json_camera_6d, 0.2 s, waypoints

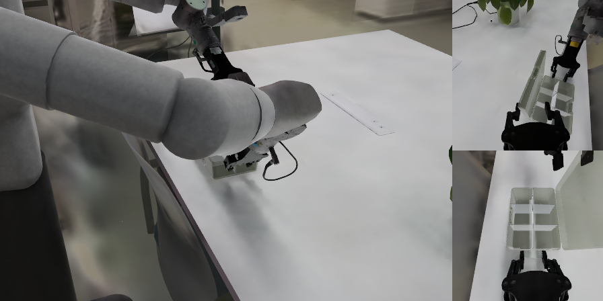R 30 27 1064, -26 35 90, 92 -20 34, 37. L 29 -134 1176, 48 85 -21, -73 26 -64, 52. Camera 613, 0 -86 -51
{"right": {"position": [0.030, 0.027, 1.064], "rotation": [-0.296, -0.916, 0.271, 0.920, -0.197, 0.339], "gripper": 0.037}, "left": {"position": [0.029, -0.134, 1.176], "rotation": [0.485, -0.460, -0.743, -0.728, 0.259, -0.635], "gripper": 0.052}}

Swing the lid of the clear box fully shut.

{"right": {"position": [0.030, 0.027, 1.064], "rotation": [-0.297, -0.916, 0.271, 0.920, -0.197, 0.340], "gripper": 0.033}, "left": {"position": [0.000, -0.136, 1.167], "rotation": [0.372, -0.403, -0.836, -0.803, 0.311, -0.508], "gripper": 0.045}}
